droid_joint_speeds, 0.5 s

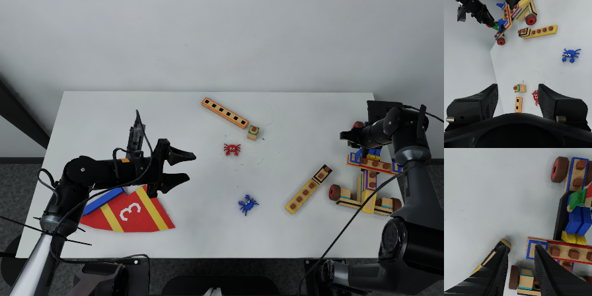R joints -14 91 -75 1 61 -11, 352 -378 176, 28 -3 -96, -7 -100 1, 27. L joints -6 62 -51 -62 64 -32, 230 92 282, 29 -81 -52, -58 28 -77, 53. Camera -4 14 884, 42 -1 -91, 1 -100 1

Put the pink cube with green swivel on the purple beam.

[0.27, 0.31, -0.30, 0.09, 0.04, -0.44, 0.48, 0.00, 0.00, 0.00, 0.00, 0.00, 0.00, 0.48]
